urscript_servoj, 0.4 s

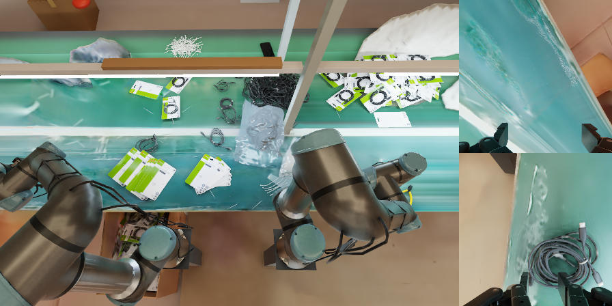R joints 15 -92 135 -139 -91 6, 229 -616 88, 2 -12 -99, 99 16 0, 39. L joints 146 -83 110 -147 -91 1, 239 848 242, 29 41 -86, -82 57 0, 88. Camera -97 -4 1089, 46 2 -89, 1 -100 -1
servoj([0.2620, -1.6081, 2.3506, -2.4336, -1.5863, 0.1051]) # right
rq_move(142) # right
servoj([2.5491, -1.4420, 1.9207, -2.5736, -1.5825, 0.0215]) # left
rq_move(0) # left

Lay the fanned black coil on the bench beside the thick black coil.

servoj([0.4586, -1.6059, 2.3020, -2.4004, -1.5791, 0.0869]) # right
rq_move(141) # right
